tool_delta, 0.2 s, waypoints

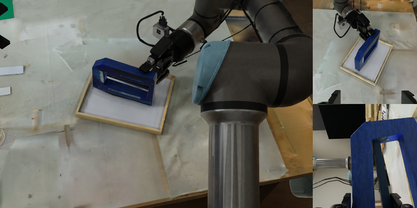R 5 762 563, -63 -1 -77, 1 100 -2, 59. L -271 550 516, 51 85 13, 25 0 -97, 87. Camera 872, 4 84 53, 100 -5 0

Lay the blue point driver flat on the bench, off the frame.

R522477511492500517499 L500500500500500500501
